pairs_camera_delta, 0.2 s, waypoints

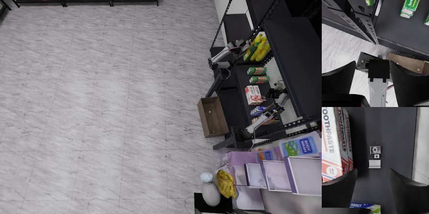R 1130 -116 1568, 2 -23 97, 100 3 -1, 65. L 809 -546 1607, 67 0 74, 34 89 -31, 70. Camera 1487, 0 -40 -92

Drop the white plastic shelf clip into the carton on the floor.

R: position x=+14 y=+2 z=+17 rotation rx=+1.5 ry=-2.0 rz=-1.8 grip=+1 | L: position x=-20 y=-31 z=+3 rotation rx=+3.4 ry=-15.2 rz=-26.7 grip=+1
